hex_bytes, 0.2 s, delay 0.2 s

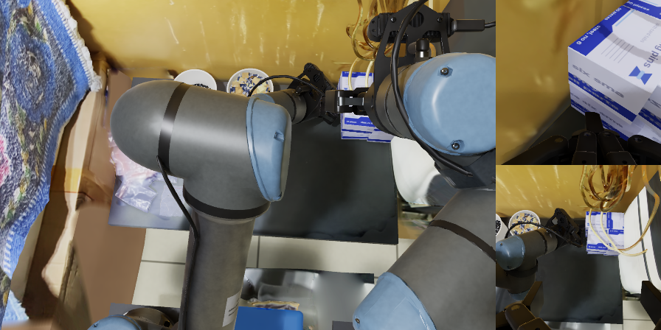R 163 586 290, 3 89 45, 100 -2 -3, 88. L 178 1007 510, 62 64 45, 59 -1 -81, 0. Camera 1028, -3 95 32, 100 3 0

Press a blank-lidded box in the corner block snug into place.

80080080080080080000081581A815800800800FF5
